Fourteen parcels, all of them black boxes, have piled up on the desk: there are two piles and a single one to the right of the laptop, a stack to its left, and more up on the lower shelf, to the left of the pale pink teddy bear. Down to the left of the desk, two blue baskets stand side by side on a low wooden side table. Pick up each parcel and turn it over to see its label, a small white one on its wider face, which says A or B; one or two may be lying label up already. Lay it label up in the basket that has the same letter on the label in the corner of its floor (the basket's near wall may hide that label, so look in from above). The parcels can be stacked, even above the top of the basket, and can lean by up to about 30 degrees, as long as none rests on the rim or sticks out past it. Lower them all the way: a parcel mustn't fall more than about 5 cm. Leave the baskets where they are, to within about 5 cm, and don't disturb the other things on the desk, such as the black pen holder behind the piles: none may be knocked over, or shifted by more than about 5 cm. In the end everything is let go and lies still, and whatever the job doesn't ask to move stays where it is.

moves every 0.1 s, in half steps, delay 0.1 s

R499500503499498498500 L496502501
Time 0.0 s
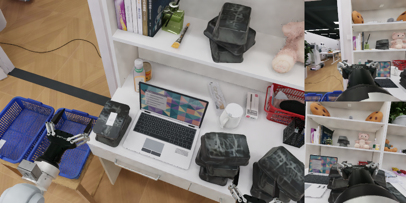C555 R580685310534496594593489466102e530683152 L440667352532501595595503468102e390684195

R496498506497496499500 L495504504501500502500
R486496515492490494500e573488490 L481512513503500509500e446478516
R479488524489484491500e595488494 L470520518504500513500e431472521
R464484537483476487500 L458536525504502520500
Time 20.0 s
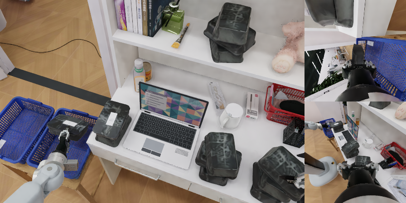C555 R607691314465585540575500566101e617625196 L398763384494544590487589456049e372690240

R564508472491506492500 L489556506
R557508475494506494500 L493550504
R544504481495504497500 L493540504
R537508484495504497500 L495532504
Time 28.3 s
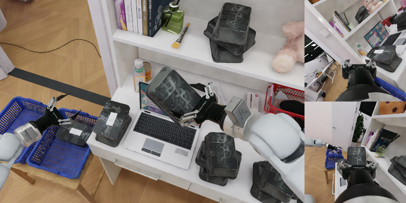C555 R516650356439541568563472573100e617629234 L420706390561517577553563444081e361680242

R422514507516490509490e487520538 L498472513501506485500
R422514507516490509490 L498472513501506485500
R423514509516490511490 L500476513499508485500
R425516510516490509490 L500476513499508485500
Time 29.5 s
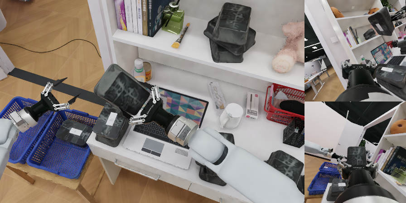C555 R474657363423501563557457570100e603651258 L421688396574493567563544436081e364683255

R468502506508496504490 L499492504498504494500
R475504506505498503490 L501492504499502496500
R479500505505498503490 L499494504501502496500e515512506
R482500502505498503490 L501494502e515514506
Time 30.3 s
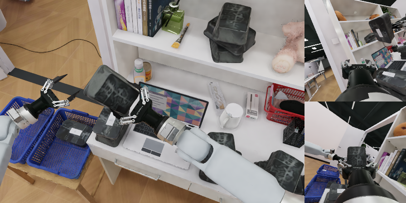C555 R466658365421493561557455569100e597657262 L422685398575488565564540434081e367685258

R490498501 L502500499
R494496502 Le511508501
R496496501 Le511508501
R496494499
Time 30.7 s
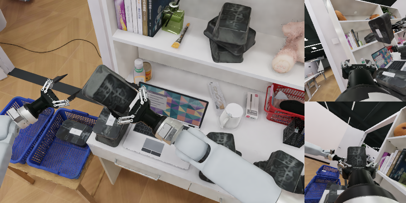C555 R465659365421493560557455569100e595658263 L422685398575488565564539433081e368686258

R497494499
R497494499
R497496499
R497496499
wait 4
L503498495499500496500
L506496492
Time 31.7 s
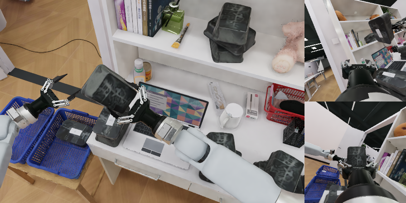C555 R465658365421492560557455569100e595658263 L422685398575488565564539433081e368686258

L518484473489502493500
L529470454480502490500
L533464453484502491500
L535462453486502490500
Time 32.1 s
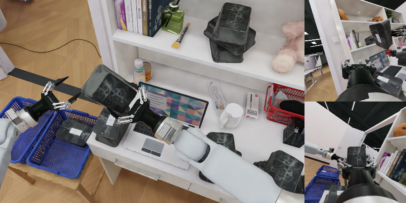C555 R465658365421492560557455569100e595658263 L425682392575490566565528430081e367685251

L535462448481502487500
L538462443479502488500
L539460445482502489500
L540460444482504489500
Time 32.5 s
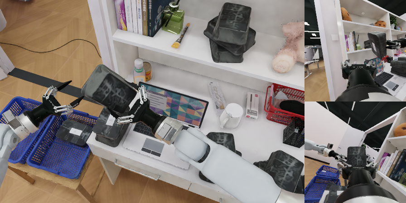C555 R465658365421492560557455569100e595658263 L432675382574493566567511426081e365684242

L539460445481504487500
L539460445481502487500
L538462443481502487500
L538460443482502489500
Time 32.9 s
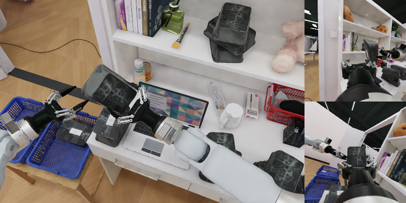C555 R465658365421492560557455569100e595658263 L439668371575497566566493425081e365683233

L537462446482502489500
L539460445481502487500
L537462447481502487500
L540468461484502491500
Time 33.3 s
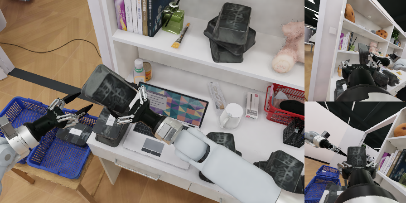C555 R465658365421492560557455569100e595658263 L446660360575500566564476427081e366683227

L543474477487502494500e478478503
L548484505494502496500e463472534
L555498526
L544502530
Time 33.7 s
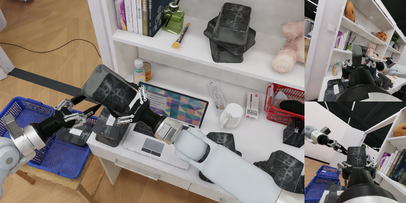C555 R465658365421492560557455569100e595658263 L457656359576502565562468428081e363680230

L534502525e478484547
L518502515e472474528
L506504506
L501504504498500501460
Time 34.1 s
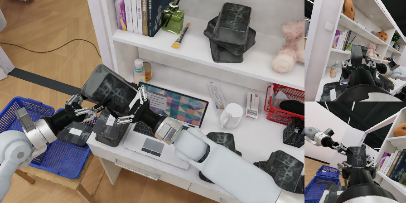C555 R465658365421492560557455569100e595658263 L461656362576501565561468428081e360678237

L501504502498498501460
L500502500500500500460
L501502497500500500460
L500502500500500500460
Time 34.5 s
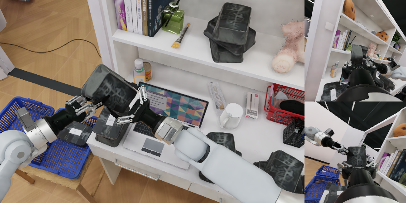C555 R465658365421492560557455569100e595658263 L461656362576501565562468428046e360678237

L500502500500500500460
L500502500498500501460
R502500499502500499514 L499502503
R501500497 L499504503
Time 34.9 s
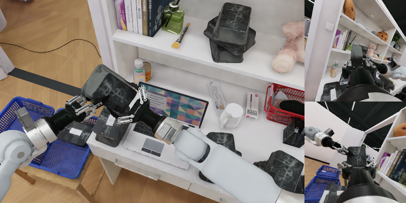C555 R465658365421492560557455569100e595658263 L461656362576501565562467428046e359678237

R511494488 L489508512e484480508
R519494481 L482508521e479476511
R540496474496504501500 L466522530506498506490
R552498468490508501500 L453534537511498513490
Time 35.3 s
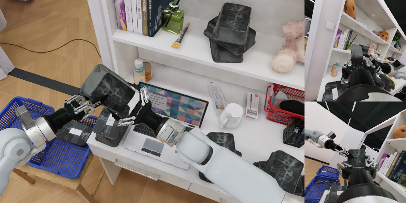C555 R467656362421491560557454568101e598657260 L459658365576502565562469428046e357675239

R551502470490508501500 L453534535509498514490
R551510477486512503500 L451534529513496519490
R560522484480516504500 L451542525517496526490
R563524485479516505500e525508441 L449546523518498528490
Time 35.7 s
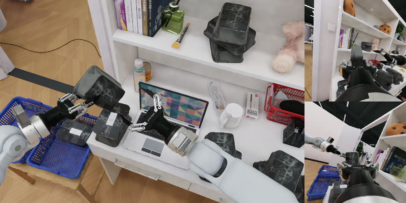C555 R478657357426496567563462568101e604655251 L450667371575507566566484427046e354671239

R564526489478518503500e521508442 L448544522518498528490
R561526488479520505500 L448546522518496528490
R561524486479518505500 L450546521520496527490
R561526486477518506500 L450544521520496527490
